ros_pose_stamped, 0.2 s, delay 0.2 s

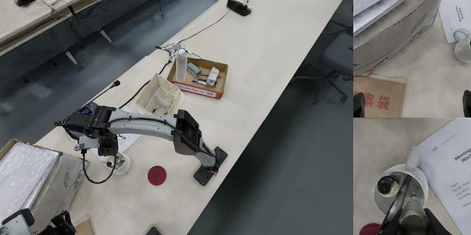R 352 41 172, 7 30 -95, 83 -55 -11, 19. L 246 275 294, 57 -10 -81, -17 -98 0, 92. Camera 40 -7 830, 28 -34 -90, -75 -66 1
right_pose: {position: {x: 0.3515, y: 0.0411, z: 0.1715}, orientation: {x: -0.874, y: -0.461, z: -0.102, w: 0.115}}
right_gripper: {position: 0.0195}
left_pose: {position: {x: 0.2463, y: 0.2751, z: 0.2940}, orientation: {x: 0.948, y: -0.083, z: 0.305, w: 0.028}}
left_gripper: {position: 0.0916}

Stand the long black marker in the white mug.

right_pose: {position: {x: 0.3426, y: 0.0354, z: 0.1403}, orientation: {x: -0.878, y: -0.449, z: -0.120, w: 0.112}}
right_gripper: {position: 0.0000}
left_pose: {position: {x: 0.2463, y: 0.2751, z: 0.2940}, orientation: {x: 0.948, y: -0.084, z: 0.306, w: 0.028}}
left_gripper: {position: 0.0920}
